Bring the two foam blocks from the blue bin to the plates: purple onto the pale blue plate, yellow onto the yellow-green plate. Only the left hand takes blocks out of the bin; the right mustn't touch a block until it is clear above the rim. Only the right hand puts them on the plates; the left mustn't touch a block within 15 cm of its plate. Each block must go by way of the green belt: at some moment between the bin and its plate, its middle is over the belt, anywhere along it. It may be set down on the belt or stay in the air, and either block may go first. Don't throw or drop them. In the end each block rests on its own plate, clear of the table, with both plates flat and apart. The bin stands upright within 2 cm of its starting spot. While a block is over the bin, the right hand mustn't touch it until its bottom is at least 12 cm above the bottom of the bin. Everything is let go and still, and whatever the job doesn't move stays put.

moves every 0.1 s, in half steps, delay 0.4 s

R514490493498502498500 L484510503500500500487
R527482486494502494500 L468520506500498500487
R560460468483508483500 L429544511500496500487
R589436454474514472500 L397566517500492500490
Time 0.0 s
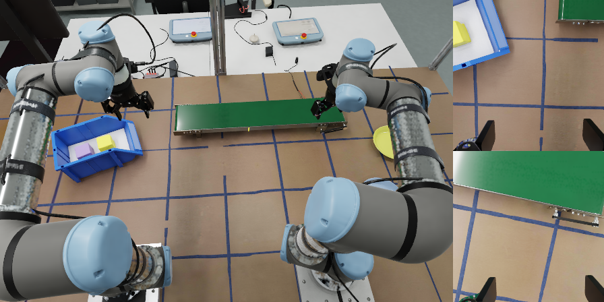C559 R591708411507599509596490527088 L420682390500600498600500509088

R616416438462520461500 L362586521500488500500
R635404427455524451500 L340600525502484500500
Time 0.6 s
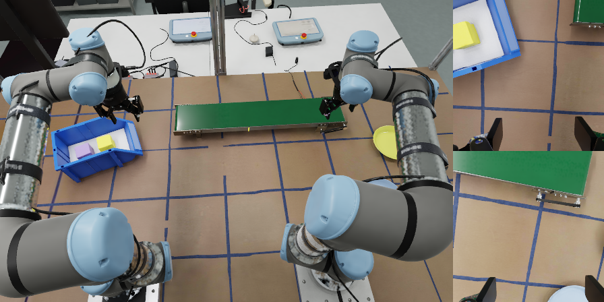C559 R603701404520598496596482522088 L406691392500600498599500513074

R554460472485506485500 L310620527500478500500
R533474484493504491500 L310620527500478500500
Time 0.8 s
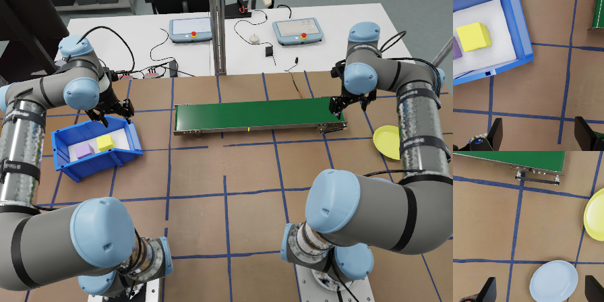C559 R611695400529595486594474520088 L396698394500600499599500516074

R517486491496502496500 L312618528500478500500
R508492497 L314618528502480500500
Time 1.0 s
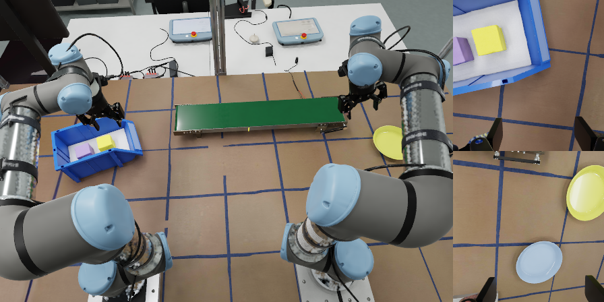C559 R617691397535591479593469519088 L385705396500600499598500521074

R504496498 L330608525502482500500
R502496500 L344598524502486500500
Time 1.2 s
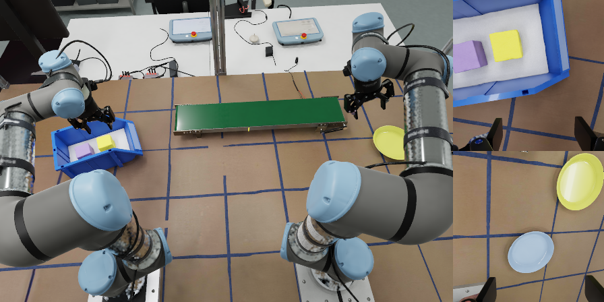C559 R620689395537590476592467518088 L373712397500600499597500525074

L377578518500490500500
L401560515500492500500
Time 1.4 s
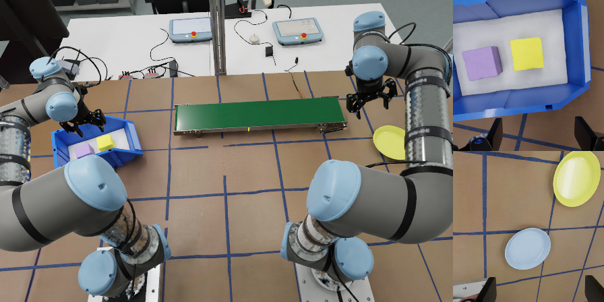C559 R621688395538589475592466518088 L362719399500600499595500530074

L435540510
L459524507
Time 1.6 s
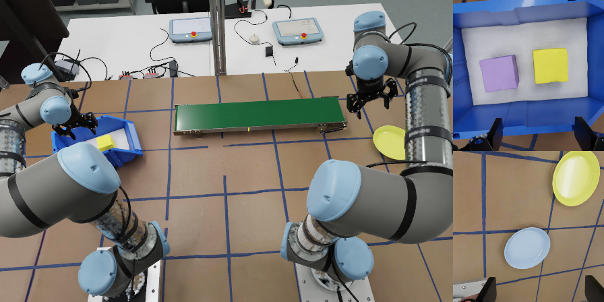C559 R621688395538589475592466518088 L352725401500600499594500533074

L478512505
L488506503
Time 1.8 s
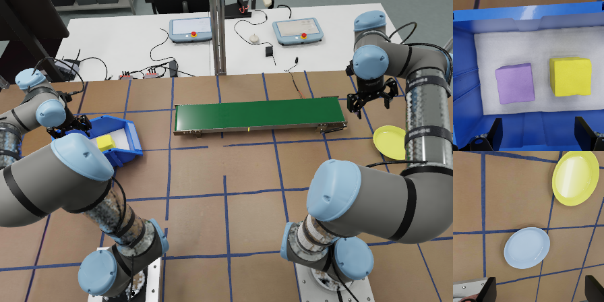C559 R621688395538589475592466518088 L345730402500600499594500535074

L494502502
L496500502
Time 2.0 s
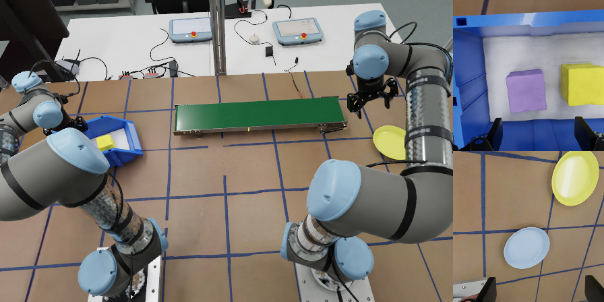C559 R621688395538589475592466518088 L341732402500600499593500536074

hold
hold
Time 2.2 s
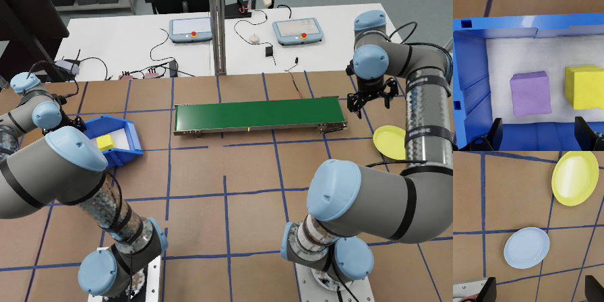C559 R621688395538589475592466518088 L340733402500600499593500537074

hold
hold
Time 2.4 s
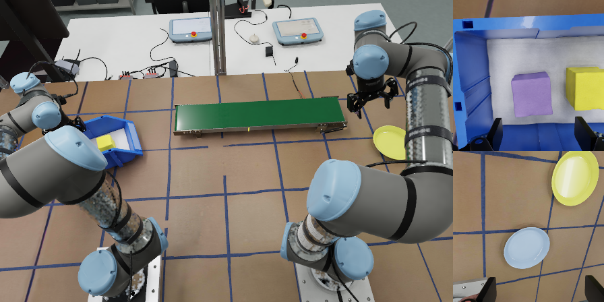C559 R621688395538589475592466518088 L340733402500600499593500537074

hold
L500522498500498500500
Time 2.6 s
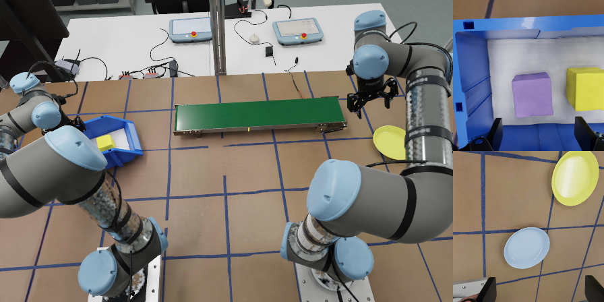C559 R621688395538589475592466518088 L339733403500600500593500537074

L498542498500494500500
L496586496500488500500
L496624496500484500500
L496634496500486500500
L498636496500488500500
L500612496500494500500
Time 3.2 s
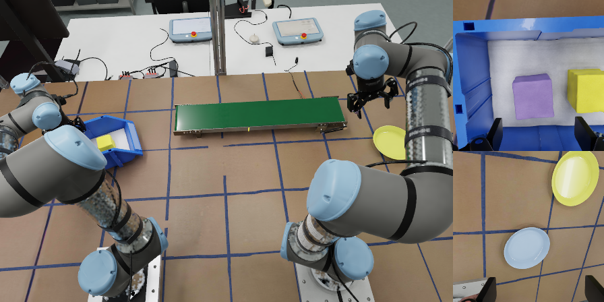C559 R621688395538589475592466518088 L339736403500600500593500538074

L502590496
L502558498500498500460
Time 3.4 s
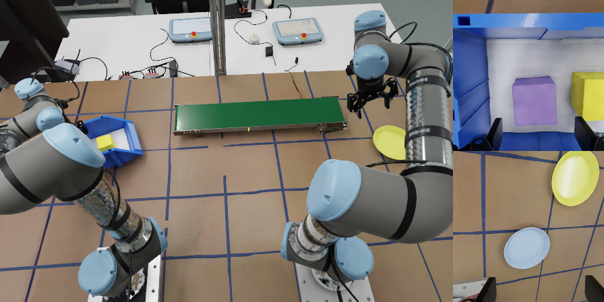C559 R621688395538589475592466518088 L339745403500600500591500541074

L502532498500498500460
L502516498500498500460
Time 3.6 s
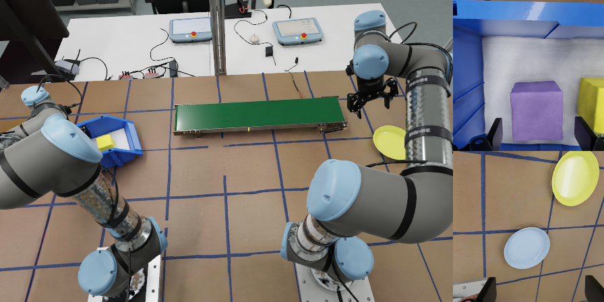C559 R621688395538589475592466518088 L338751403500600500590500543074

L502506498
L502504498500500498460
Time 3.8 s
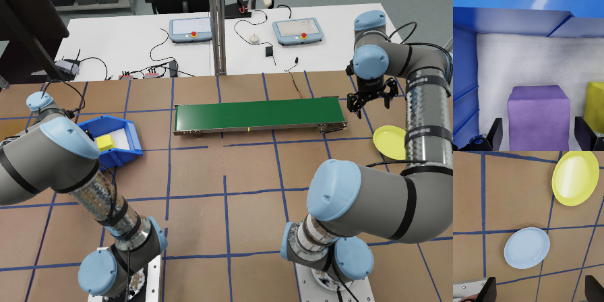C559 R621688395538589475592466518088 L339756402500600500590500543074

L502502498500500498460
L502502498500500498460
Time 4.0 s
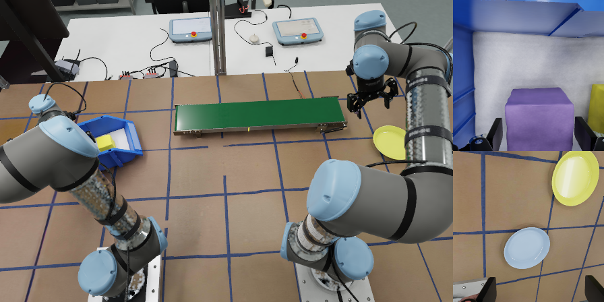C559 R621688395538589475592466518088 L339758402500600500590500543062

L502502498498500500460
hold
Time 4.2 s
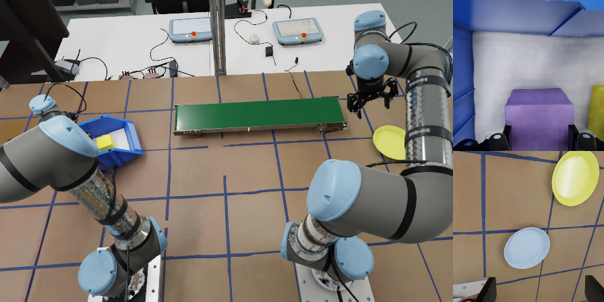C559 R621688395538589475592466518088 L339758402499600500590500544052

hold
hold
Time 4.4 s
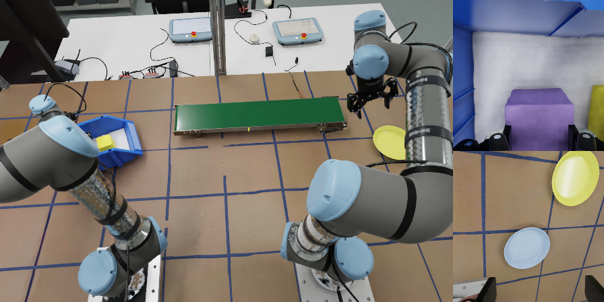C559 R621688395538589475592466518088 L339758402500600500590500544052

hold
hold
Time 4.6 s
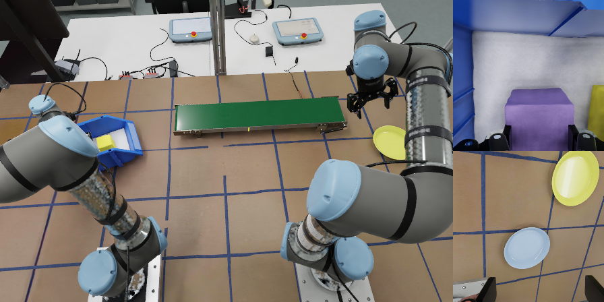C559 R621688395538589475592466518088 L339758402500600500590500544052

L500478500
L500456500
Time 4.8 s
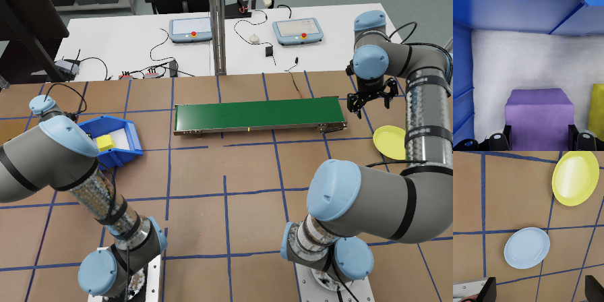C559 R621688395538589475592466518088 L339758402500600499590500544052

L498404500
L498358502
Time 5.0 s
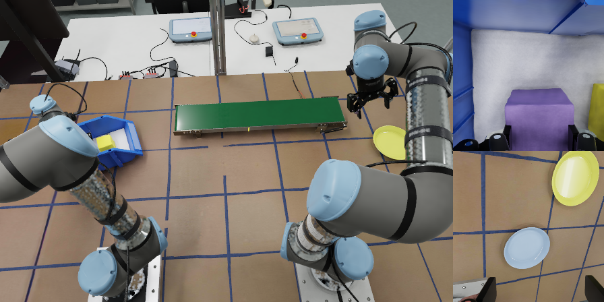C559 R621688395538589475592466518088 L339758402500600499590501544052

L510318505502502500490
L522294507502504500490
L567308518502506500490
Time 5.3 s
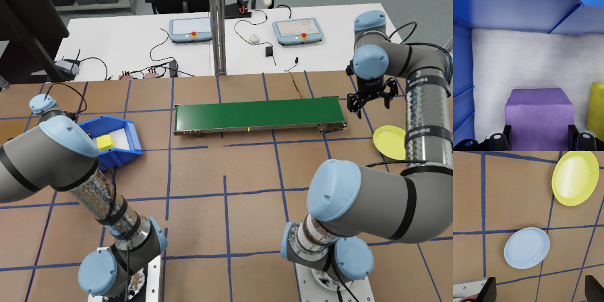C559 R621688395538589475592466518088 L339755402500600499590501544052

L608332529502508500490
L656384542502510500490
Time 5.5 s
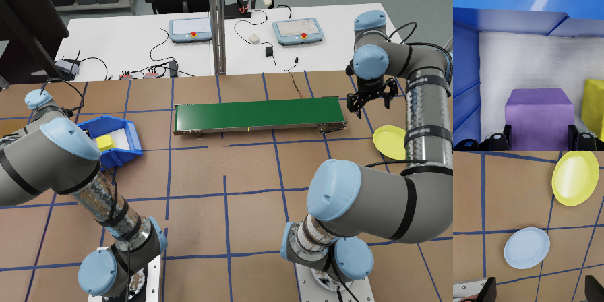C559 R621688395538589475592466518088 L339747402500600499590501544052

L689430551502512500490
L711468558502514500490
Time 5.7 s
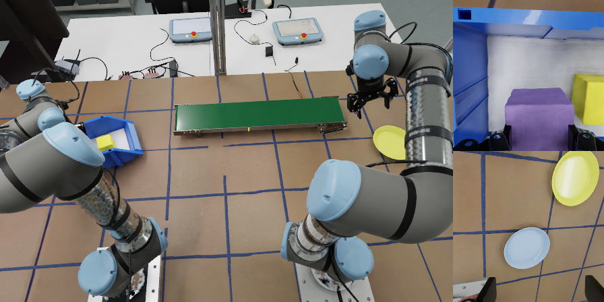C559 R621688395538589475592466518088 L340734403500600499590501543052

L722492561500516500490
L728504563500516500490
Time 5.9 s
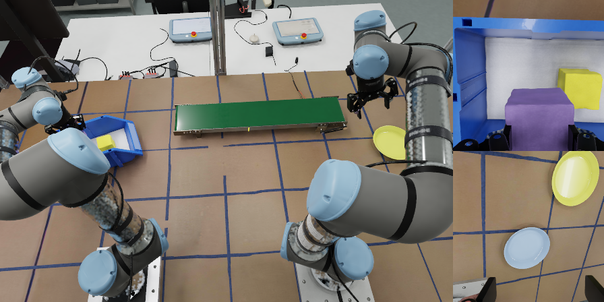C559 R621688395538589475592466518088 L347725405500600499591500541052

L730510563500518500490
L730516563500518500490
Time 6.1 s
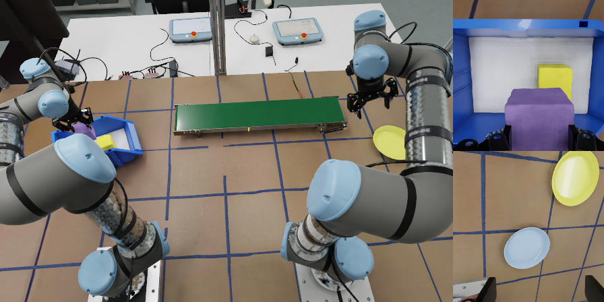C559 R621688395538589475592466518088 L359722408500600499592500539052

L730518563500518500490
L732518565502518500490
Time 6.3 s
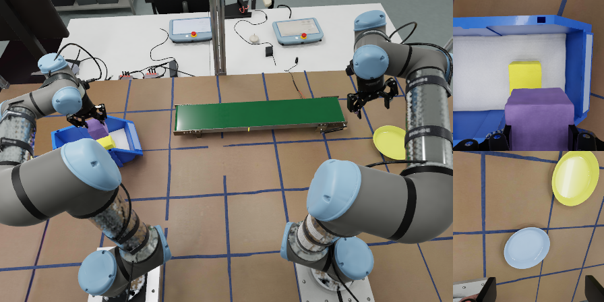C559 R621688395538589475592466518088 L372721412500600500593500536052

L732518565502518500490
L732518565502518500490
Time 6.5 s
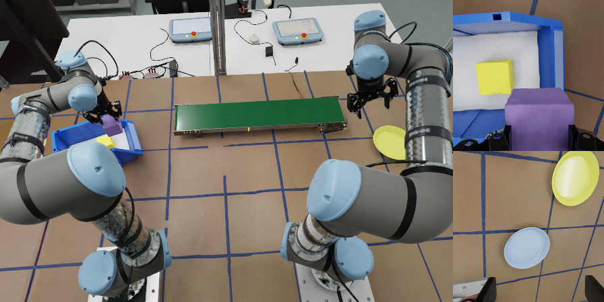C559 R621688395538589475592466518088 L386722416500600499595501532052

L732518565500518500490
L732518565500518500490
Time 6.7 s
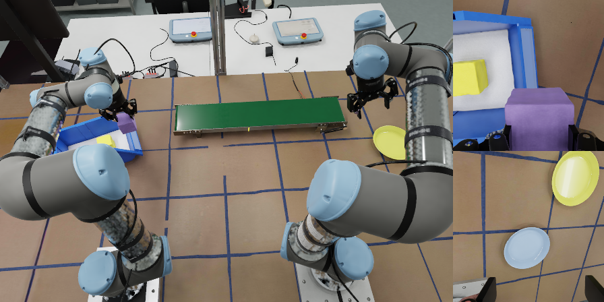C559 R621688395538589475592466518088 L400723420500600499596501529052

L734520564500518500490
L734520564500518500490
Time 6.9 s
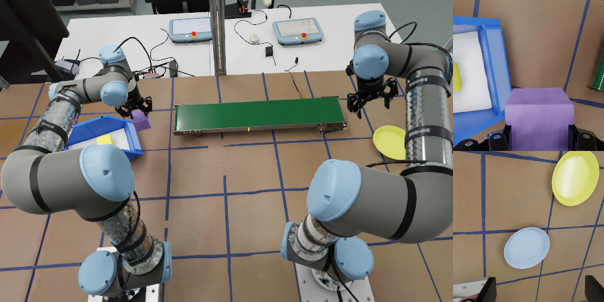C559 R621688395538589475592466518088 L417725425500600500597501524052

L734520564500518498490
L734520564500516498490
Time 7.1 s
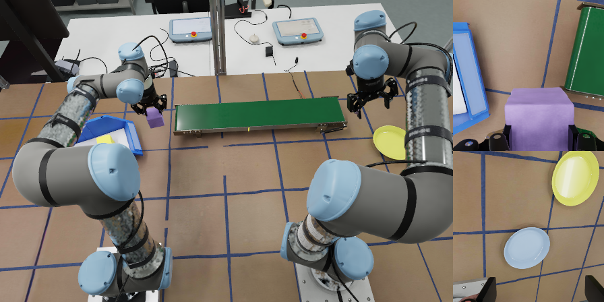C559 R621688395538589475592466518088 L431726429499600500598501521052

L732520563500516498490
L732524561500514500490
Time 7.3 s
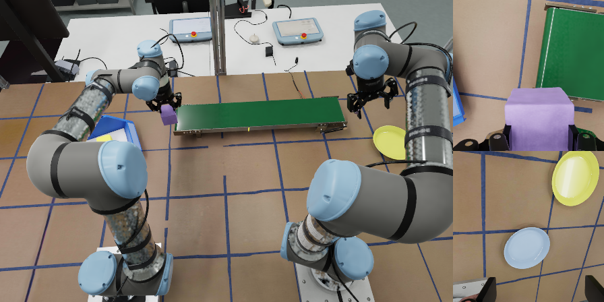C559 R621688395538589475592466518088 L442727432499600500598501518052

L730528561500514500490
L705546554500512500490
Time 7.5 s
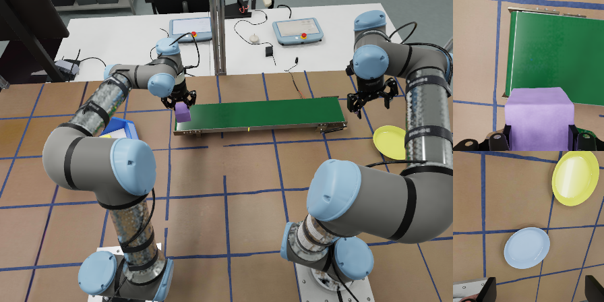C559 R621688395538589475592466518088 L455728436499600500599501514052

L679564548500510500490
L628572535500506500490
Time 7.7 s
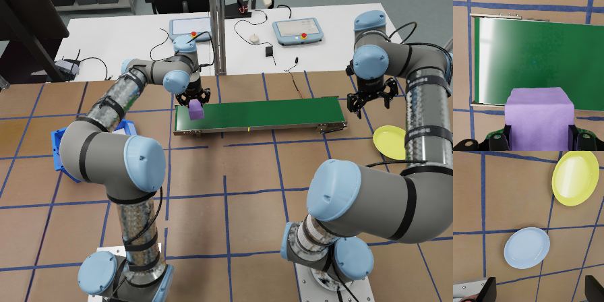C559 R621688395538589475592466518088 L469729440500600500599500511052

L587574522
L549556513
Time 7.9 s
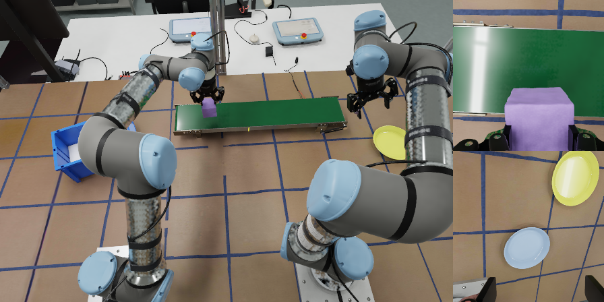C559 R621688395538589475592466518088 L486731444500600500600500508052

L528536508
L514520505
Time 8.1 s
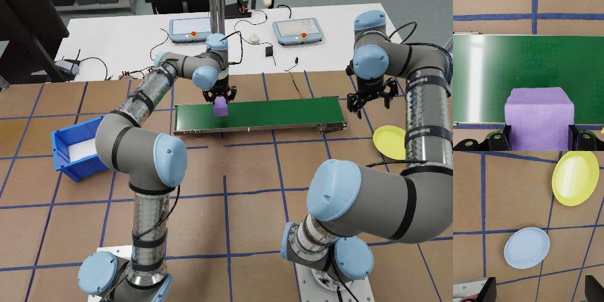C559 R621688395538589475592466518088 L493735446500600500600500506052

L506510504
L502504502
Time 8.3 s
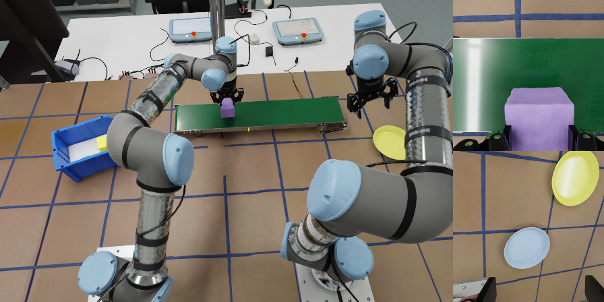C559 R621688395538589475592466518088 L498739447499600499600501506052

hold
hold
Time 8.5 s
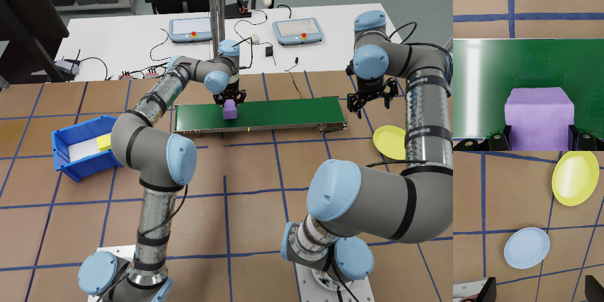C559 R621688395538589475592466518088 L499741448499600499600501506052

hold
hold
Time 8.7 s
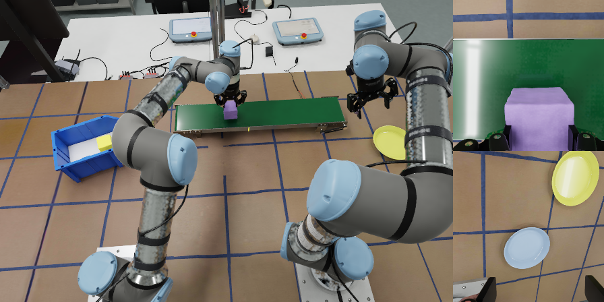C559 R621688395538589475592466518088 L499741448499600499600501506052

hold
hold
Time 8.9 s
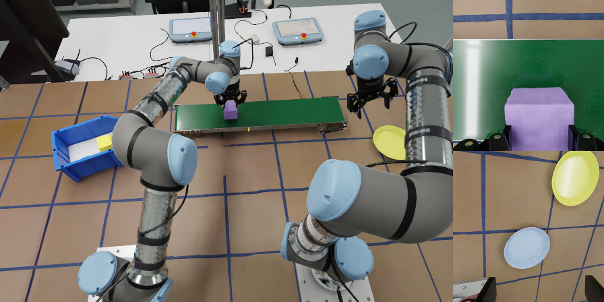C559 R621688395538589475592466518088 L499741448499600500600501506052

L500512500
L500524500
L500532500
L500538500
L500530500
L500522500
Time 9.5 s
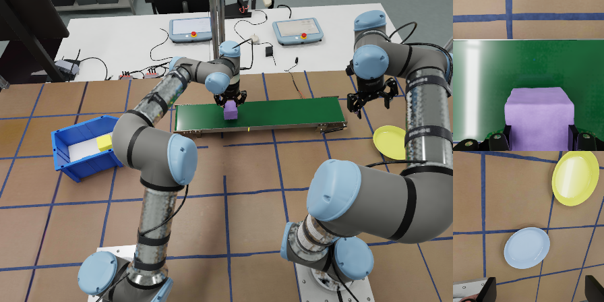C559 R621688395538589475592466518088 L499742448500600500600500506052

L500512500500500500536
L500506500500500500536
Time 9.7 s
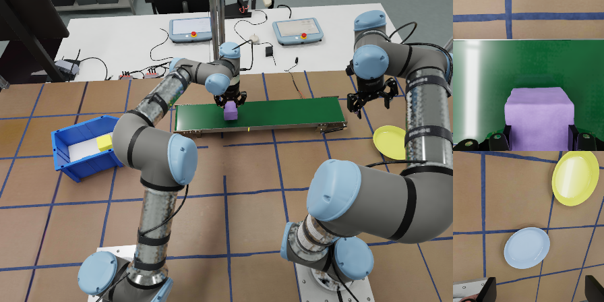C559 R621688395538589475592466518088 L499744448500600500600500506052

L498484500500500500536
L496462500500500500536
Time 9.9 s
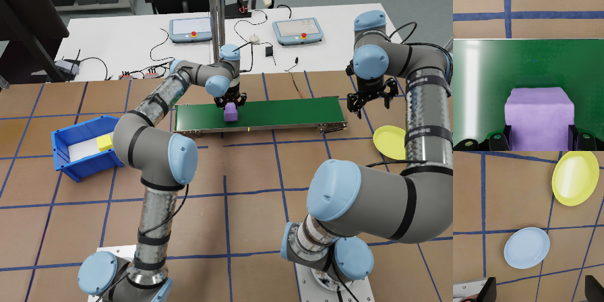C559 R621688395538589475592466518088 L499746448500600500600500506052

L474422494500500500534
L453384489500500500516
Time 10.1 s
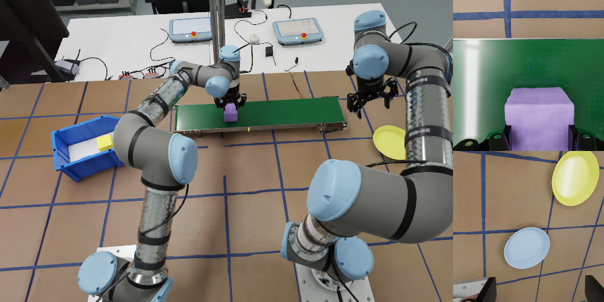C559 R621688395538589475592466518088 L499746448500600500600500506052

R481508509 L403382478502496500500
R461514517502500502500 L362394465500494500500
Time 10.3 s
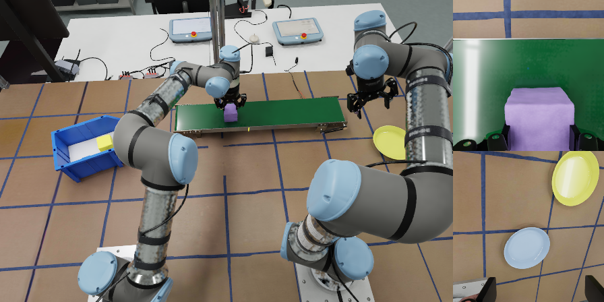C559 R621688395538589475592466518088 L499746448500600499600500506072

R415528536504500504500 L323428454500490500500
R374542554505502508500 L299456449500488500500
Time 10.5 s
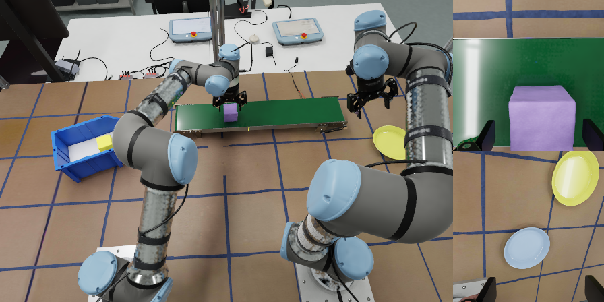C559 R621688395538589475592466518088 L498742448500600499600500506087

R337554571507502513500 L287478446502486500500
R310564582509504515500 L279490443502486500500
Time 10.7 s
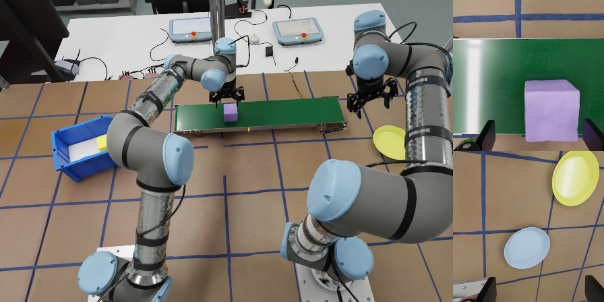C559 R620688395538589475592466518088 L492734446500600500600500506087

R296568589511504519500 L277498441502484500500
R287572592513504521500 L275500441500484500500
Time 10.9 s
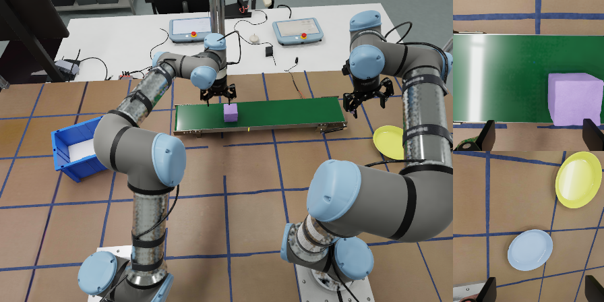C559 R615690397537590476593467518088 L481731444500600499600500508087

R283572594515504521500 L275502441500482500500
R281572594517504523500 L275502441500482500500
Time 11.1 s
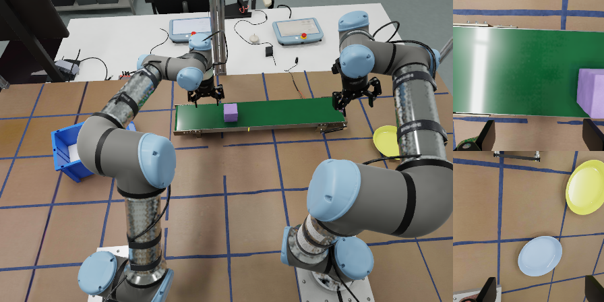C559 R605693402534591477594469517088 L468730441500600499599500511087

R279572594517504523500 L275502441500482500500
R279572594516504525500 L275502441502482500500
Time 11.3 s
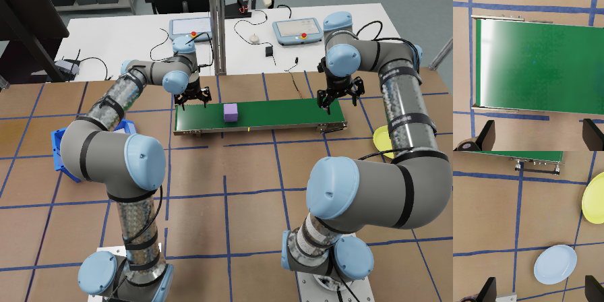C559 R592697407531593479595472515088 L454730437500600500599500515087

R279572594516504525500 L275502441502482500500
R279572594516504525500 L275502441502482500500
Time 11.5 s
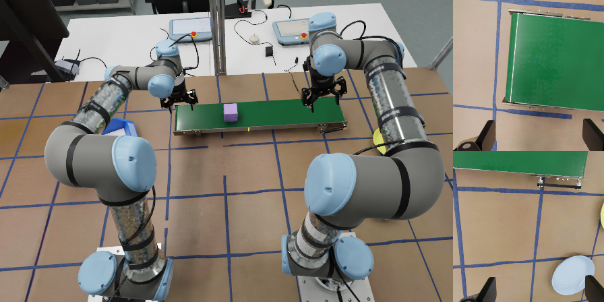C559 R580701413526595482596476513088 L441730434500600499598500518087

R279574596517504523500 L275504441500482500500
R279574596517504523500 L275504441500482500500
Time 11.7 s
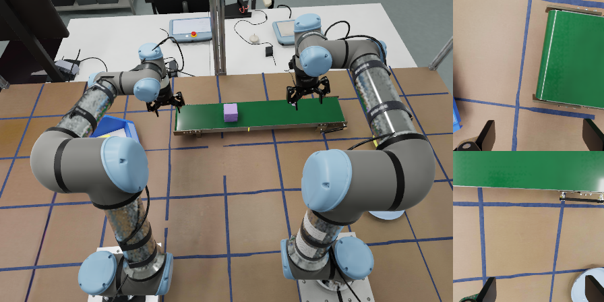C559 R567705419521597486597480512088 L427731430500600499598500522087

R279574594515504521500 L277504441500484500500
R279572594513504521500 L277502441500484500500
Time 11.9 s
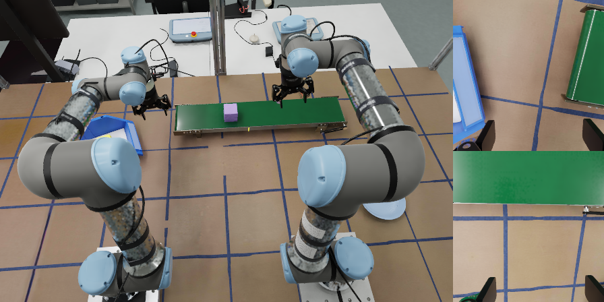C559 R553710425516598489598485510088 L414731427500600500597500526087

R296568587511504517500 L295502444500486500500
R310564580509504515500 L313502450502488500500
